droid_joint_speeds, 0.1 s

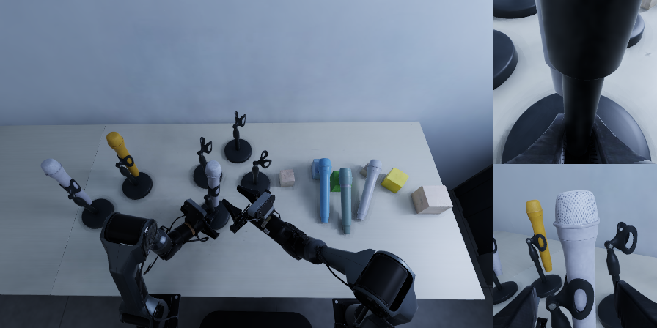R joints 52 103 -42 -3 -54 14, 305 69 229, 62 79 -2, 76 -61 -22, 59. L joints -10 117 -19 29 -62 0, 321 157 39, 68 -53 -50, -61 -79 0, 16. Camera 4 1 967, 48 4 -87, 2 -100 -3

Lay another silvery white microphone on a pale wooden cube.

[-0.04, 0.26, -0.44, -0.09, 0.13, 0.03, 0.40, 0.00, 0.00, 0.00, 0.00, 0.00, 0.00, 1.00]
